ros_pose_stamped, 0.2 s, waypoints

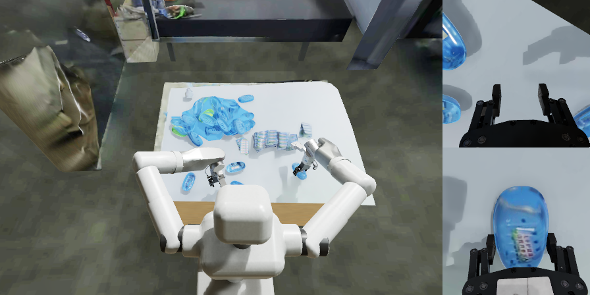R 462 -367 13, 1 1 -100, 41 -91 0, 59. L 364 108 61, 0 0 -100, -47 88 0, 43. Camera -152 45 1298, 51 3 -86, 3 -100 -2
right_pose: {position: {x: 0.4619, y: -0.3667, z: 0.0130}, orientation: {x: -0.978, y: -0.210, z: -0.004, w: 0.003}}
right_gripper: {position: 0.0595}
left_pose: {position: {x: 0.3639, y: 0.1079, z: 0.0612}, orientation: {x: 0.242, y: -0.970, z: 0.001, w: 0.002}}
left_gripper: {position: 0.0433}

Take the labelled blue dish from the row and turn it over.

right_gripper: {position: 0.0498}
left_pose: {position: {x: 0.3692, y: 0.1358, z: 0.0658}, orientation: {x: 0.198, y: -0.980, z: -0.001, w: -0.002}}
left_gripper: {position: 0.0483}
